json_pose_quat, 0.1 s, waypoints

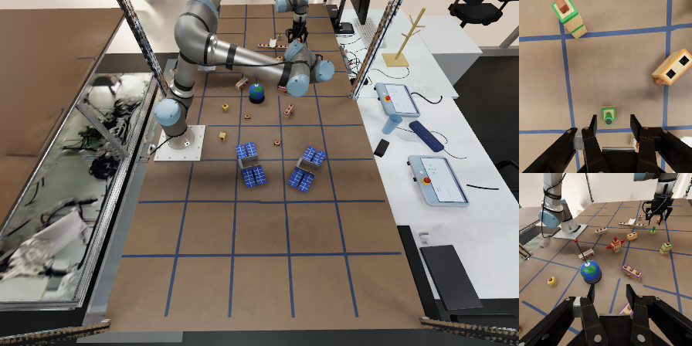R 581 -156 245, -35 70 -63, 93 34 -14, 56. L 690 409 80, 0 0 -100, -100 4 0, 57. Camera 434 -1131 991, -1 49 -87, 100 -1 -1
{"right": {"position": [0.581, -0.156, 0.245], "rotation": [0.385, -0.542, -0.721, -0.194], "gripper": 0.056}, "left": {"position": [0.690, 0.409, 0.080], "rotation": [0.002, -0.693, 0.721, 0.000], "gripper": 0.057}}

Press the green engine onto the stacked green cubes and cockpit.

{"right": {"position": [0.582, -0.157, 0.244], "rotation": [0.382, -0.541, -0.724, -0.191]}, "left": {"position": [0.698, 0.426, 0.075], "rotation": [0.001, -0.711, 0.703, 0.001]}}
